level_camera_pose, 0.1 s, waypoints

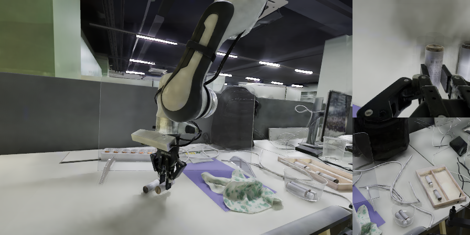R -19 265 444, -1 100 -2, -80 0 60, 23. Camera 308, 1 11 99, 100 -6 0
R495566361499600498420500560023

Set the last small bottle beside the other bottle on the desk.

R495571362500600500421501561000
